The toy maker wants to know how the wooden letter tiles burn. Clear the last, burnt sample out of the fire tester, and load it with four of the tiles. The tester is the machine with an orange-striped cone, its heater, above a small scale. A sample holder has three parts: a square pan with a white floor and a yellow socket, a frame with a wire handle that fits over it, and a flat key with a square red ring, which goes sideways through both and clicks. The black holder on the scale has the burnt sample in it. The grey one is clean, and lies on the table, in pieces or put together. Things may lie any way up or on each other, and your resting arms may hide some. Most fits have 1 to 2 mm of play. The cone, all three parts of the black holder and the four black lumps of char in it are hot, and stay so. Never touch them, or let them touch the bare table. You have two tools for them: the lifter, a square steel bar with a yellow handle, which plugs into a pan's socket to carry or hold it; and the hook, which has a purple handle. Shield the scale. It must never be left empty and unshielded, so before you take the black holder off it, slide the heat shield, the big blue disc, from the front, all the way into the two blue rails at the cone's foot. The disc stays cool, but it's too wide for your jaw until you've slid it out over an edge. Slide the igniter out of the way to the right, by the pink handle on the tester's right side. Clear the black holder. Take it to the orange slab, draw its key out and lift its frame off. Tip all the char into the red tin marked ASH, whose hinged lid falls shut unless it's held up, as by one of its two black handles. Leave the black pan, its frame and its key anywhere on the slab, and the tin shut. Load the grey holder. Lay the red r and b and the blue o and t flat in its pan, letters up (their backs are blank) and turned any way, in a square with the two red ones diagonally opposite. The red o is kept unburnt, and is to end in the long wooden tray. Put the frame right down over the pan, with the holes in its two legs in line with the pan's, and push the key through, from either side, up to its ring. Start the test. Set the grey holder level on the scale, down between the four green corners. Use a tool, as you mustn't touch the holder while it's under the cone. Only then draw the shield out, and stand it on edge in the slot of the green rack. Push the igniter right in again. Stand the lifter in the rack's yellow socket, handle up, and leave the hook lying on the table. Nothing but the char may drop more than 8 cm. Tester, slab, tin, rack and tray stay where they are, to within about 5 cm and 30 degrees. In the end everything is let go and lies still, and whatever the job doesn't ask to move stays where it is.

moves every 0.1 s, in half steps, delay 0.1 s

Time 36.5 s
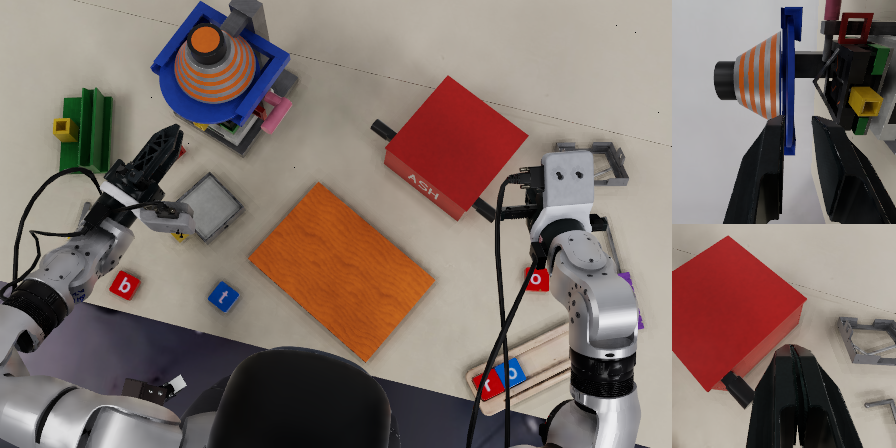C576 R554700314492562578600502508000e560678239 L451699329555500583500600501017e413673255

L495498501
L496498500
L495498501
L495498501
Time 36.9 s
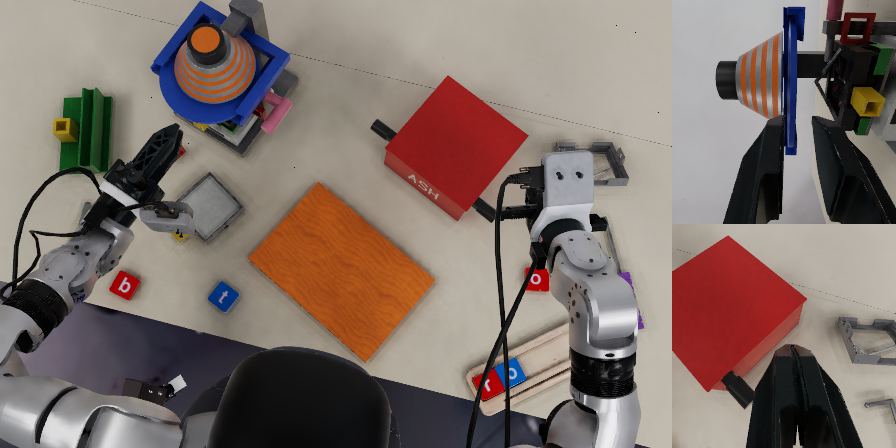C576 R554700314492562578600502508000e560678239 L451698329555499584500600501017e413673255

hold
hold
hold
hold
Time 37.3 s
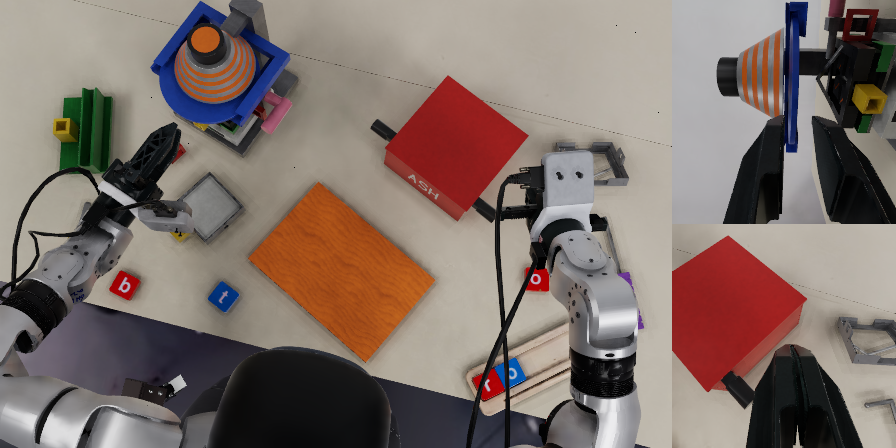C576 R554700314492562578600502508000e560678239 L451698329554499584501600501017e412672255

L504506481498498503512
L509512466495494504512
L540516472491490504506
L567516488491486504500
